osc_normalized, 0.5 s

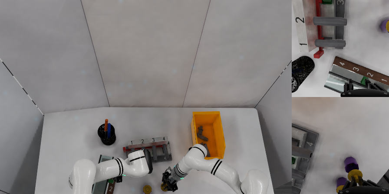R 292 -39 78, -16 30 -94, -88 -47 0, 13. L 350 189 101, 10 35 -93, -98 -12 -15, 31. Camera 56 58 1359, 48 -2 -88, -3 -100 0

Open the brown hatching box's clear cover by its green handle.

[0.002, 0.002, 0.004, 0.000, 0.000, 0.000, 1.00, -0.088, 0.031, -0.017, 0.135, 0.137, -0.292, -0.04]
